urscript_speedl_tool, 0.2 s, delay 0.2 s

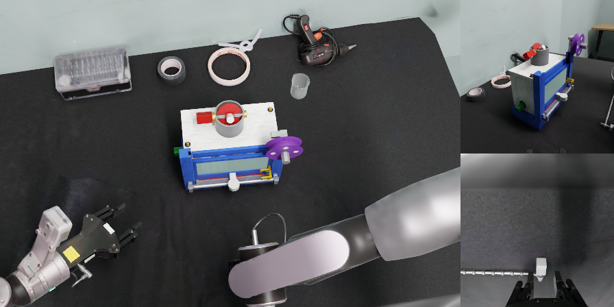R 43 1078 253, -3 96 28, -99 0 -11, 26. L -192 995 326, 68 31 66, 70 0 -72, 35. Camera 1110, 0 91 41, 100 0 0

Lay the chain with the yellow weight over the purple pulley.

speedl(in_tool([0.007, 0.003, 0.031, 0.00, 0.00, 0.00]), a=5) # right
rq_move(162) # right
speedl(in_tool([0.000, 0.000, 0.000, 0.00, 0.00, 0.00]), a=5) # left
rq_move(123) # left
